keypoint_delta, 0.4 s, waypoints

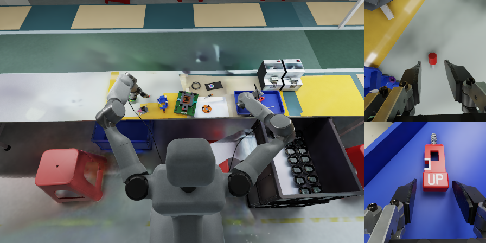R 564 1238 838, 55 73 41, 59 0 -81, 46. L -270 1218 877, 31 89 32, -73 0 69, 28. Camera 1257, 0 88 47, 100 0 0

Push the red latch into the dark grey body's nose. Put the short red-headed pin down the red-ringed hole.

R503504501497500503502501496 L508526511503500497497501504
